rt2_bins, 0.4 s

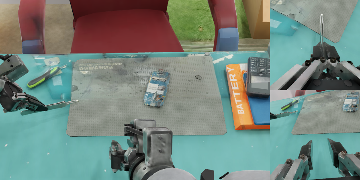R 605 17 61, 79 26 -55, 21 -96 -16, 30. L 707 184 54, 26 -64 -73, -88 -46 10, 5. Camera -1 1 844, 69 -1 -72, -1 -100 0

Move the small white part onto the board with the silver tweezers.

0 128 128 128 128 128 128 168 139 86 126 124 118 132 249
